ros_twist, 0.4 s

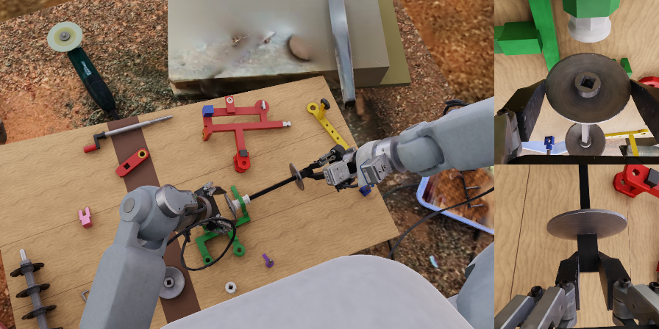R 359 -242 174, 32 58 -75, 89 8 44, 17. L 344 -41 174, 7 -50 -86, 100 5 5, 72. Camera 101 9 1213, 30 -11 -95, -35 -94 0

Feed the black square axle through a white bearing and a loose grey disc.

right_twist: {linear: {x: -0.005, y: -0.001, z: -0.001}, angular: {x: 0.00, y: 0.01, z: 0.01}}
right_gripper: {position: 0.000}
left_twist: {linear: {x: 0.000, y: 0.000, z: 0.000}, angular: {x: 0.00, y: 0.00, z: 0.00}}
left_gripper: {position: 0.087}
